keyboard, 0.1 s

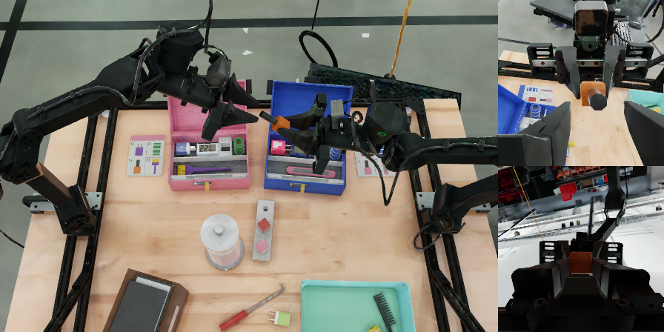R 60 705 410, -99 -12 11, -9 -22 -97, 24. L -2 665 424, 91 38 -16, -8 -23 -97, 36. Camera 1033, -1 91 42, 100 1 0

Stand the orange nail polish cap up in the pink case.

R> x12 L> d5 f2 s2 x1
